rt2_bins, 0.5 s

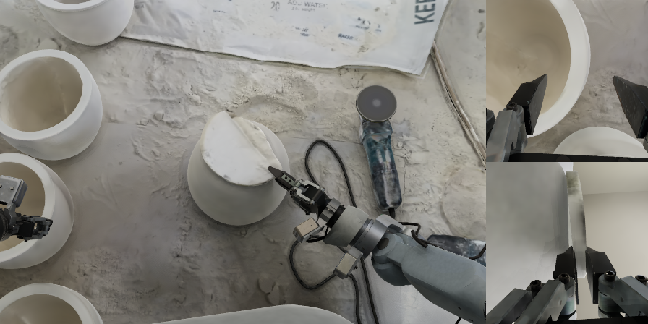R 424 -128 177, 71 70 0, 0 0 100, 9. L 375 324 233, 29 -10 -95, -34 -94 -1, 60. Camera 94 -23 1201, 33 -5 -94, -14 -99 0

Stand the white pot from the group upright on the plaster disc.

0 113 114 129 129 128 129 162 133 125 112 128 128 128 104
